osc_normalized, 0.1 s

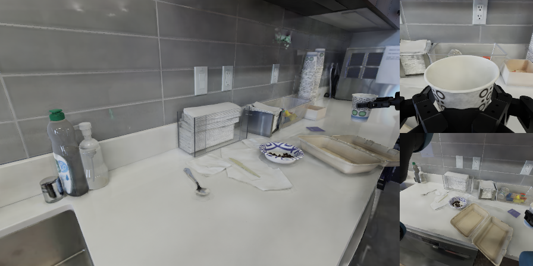R 437 -595 161, 96 6 -26, 6 -100 1, 76. Camera 228 491 341, 73 -59 -35, -63 -78 0

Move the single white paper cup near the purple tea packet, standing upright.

[-0.011, -0.019, -0.004, 0.004, 0.001, -0.005, -0.79]
